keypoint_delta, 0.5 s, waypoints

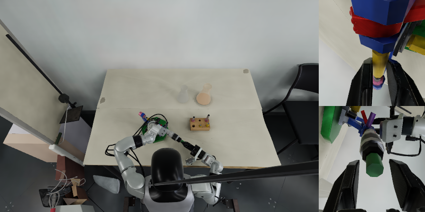R 114 952 345, -81 -5 59, -21 -91 -37, 35. L -69 946 478, -14 76 63, -56 47 -69, 15. Camera 1053, -2 85 53, 100 3 0

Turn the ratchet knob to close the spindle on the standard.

R499499503492470485507534511 L500499500509492512492507490
